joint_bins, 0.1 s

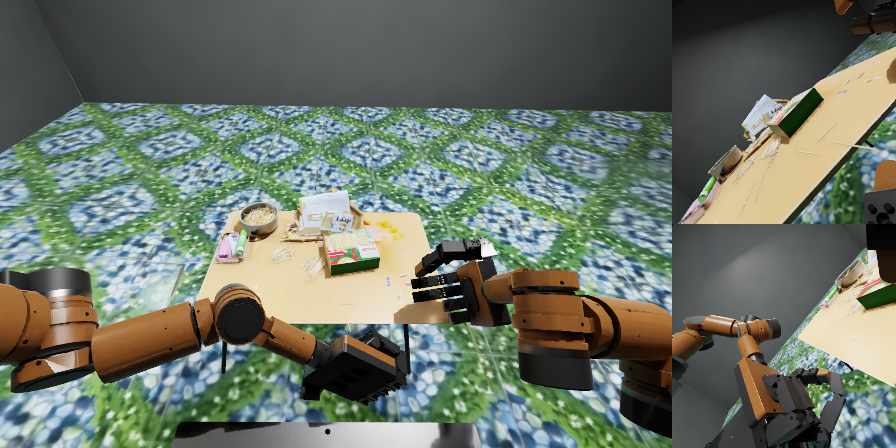R joints 134 -78 29 109 12 -114 -12, 560 -194 95, 18 98 -12, 4 11 99, 25, tips -97 -80 143, -87 -103 147, -63 -118 143, -37 -90 43, -19 -109 35. L joints -124 -93 -46 66 -63 -44 -45, 467 -65 -8, 94 -3 -34, -4 -100 0, 25, tips -97 80 144, -88 102 141, -65 121 139, -37 90 42, -18 109 34. Torso joints 86. Base. Camera 94 -3 660, 76 -1 -65, 0 -100 2

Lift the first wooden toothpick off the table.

128 128 128 128 128 128 128 42 128 128 128 128 128 128 128 128 128 128 128 128 128 128 128 127 128 127 126 126 128 131 41 128 128 128 128 128 128 128 128 128 128 128 128 128 128 128 128 128 128 128
